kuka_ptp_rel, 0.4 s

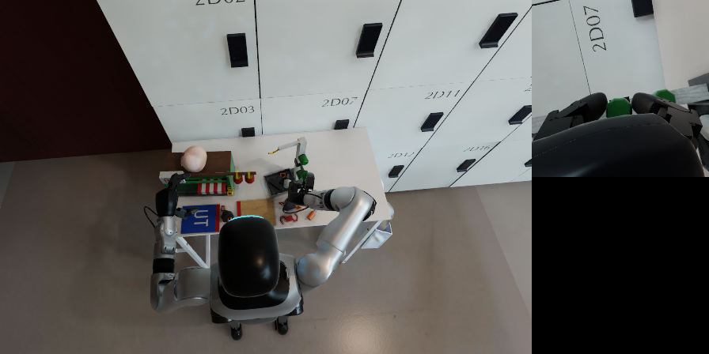R joints -102 -58 147 -10 -112 5 2, 357 -186 126, 98 -22 -5, -1 19 -98, 25, tips -15 69 127, -16 102 124, -50 44 58. L joints 2 35 3 -7 9 -3 5, 318 192 155, 46 -75 -48, 82 15 55, 95, tips 19 29 122, 20 140 131, 46 41 54. Camera -126 -34 1085, 46 -1 -89, -7 -100 -2

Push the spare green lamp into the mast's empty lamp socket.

R: PTP_REL {A1 0.80, A2 1.05, A3 -0.71, A4 1.97, A5 0.52, A6 0.19, A7 -0.85}
R: GRIP(0.0)
